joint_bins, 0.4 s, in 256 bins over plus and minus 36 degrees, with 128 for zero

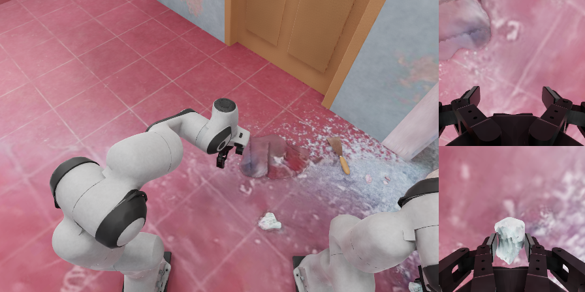R joints -97 -5 -1 -165 0 160 136, -49 -686 92, 0 0 -100, 99 -15 0, 37. L joints 0 -4 -37 -133 -4 129 26, 397 36 241, 0 0 -100, -96 27 0, 83. Camera -146 27 1191, 53 3 -85, 3 -100 -1

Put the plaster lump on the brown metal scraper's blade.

155 155 149 167 121 115 119 0 128 128 128 128 128 128 128 250
